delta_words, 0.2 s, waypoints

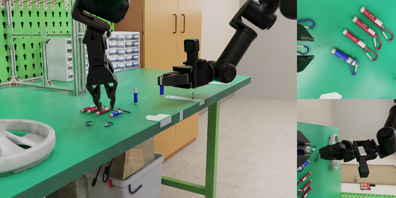R 48 199 1179, -68 1 -74, -74 0 68, 12. L -124 247 1023, 9 96 27, 99 -11 5, 26. Camera 297, 0 22 98, 100 0 0

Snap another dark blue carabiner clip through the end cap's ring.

R right 0 close 12 L left 21 down 1 near 13 tipnear 7 ccw 4 tipleft 2 open 1
